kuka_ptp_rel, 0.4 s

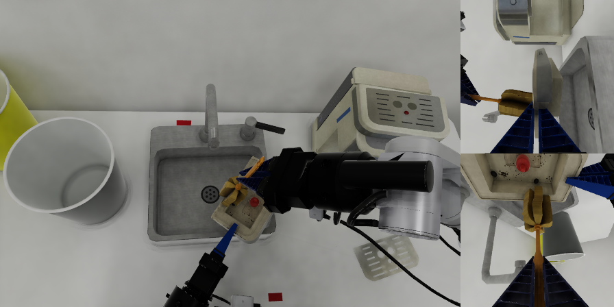R joints -58 -32 42 -122 -51 75 112, 356 111 280, 29 60 -75, -88 48 5, 13. L joints 32 16 -11 -105 -38 -40 138, 286 118 150, 81 -59 0, -1 0 -100, 8. Camera 158 192 827, 41 -10 -91, -4 -100 9

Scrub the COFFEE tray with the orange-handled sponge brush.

R: PTP_REL {A1 -4.11, A2 4.99, A3 1.69, A4 1.22, A5 -0.56, A6 5.53, A7 4.75}
R: GRIP(0.0)
L: PTP_REL {A1 0.04, A2 0.01, A3 -0.02, A4 0.00, A5 -0.06, A6 0.03, A7 0.00}
L: GRIP(0.0)
